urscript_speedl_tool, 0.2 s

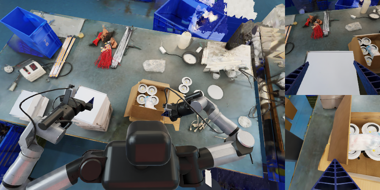R 159 991 268, -69 72 -3, 6 10 99, 0. L -310 759 314, 21 57 80, 96 5 -29, 103. Camera 1213, 2 92 39, 100 -2 0

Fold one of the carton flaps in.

speedl(in_tool([-0.045, 0.133, 0.033, -0.01, 0.01, 0.01]), a=5) # right
rq_move(255) # right
speedl(in_tool([0.000, 0.000, 0.000, 0.00, 0.00, 0.00]), a=5) # left
rq_move(0) # left
